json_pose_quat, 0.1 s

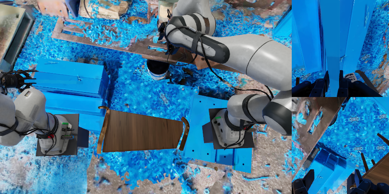R 337 -122 286, -2 26 -97, -93 -37 -8, 80. L 282 647 34, 30 -48 -83, 93 -6 37, 22. Camera -175 -17 1163, 28 -1 -96, -4 -100 0
{"right": {"position": [0.337, -0.122, 0.286], "rotation": [0.103, -0.823, 0.553, 0.082], "gripper": 0.080}, "left": {"position": [0.282, 0.647, 0.034], "rotation": [0.292, 0.725, 0.622, -0.041], "gripper": 0.022}}

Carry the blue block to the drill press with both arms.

{"right": {"position": [0.346, -0.089, 0.282], "rotation": [0.108, -0.802, 0.583, 0.074], "gripper": 0.081}, "left": {"position": [0.330, 0.659, 0.078], "rotation": [0.283, 0.728, 0.623, -0.033], "gripper": 0.000}}
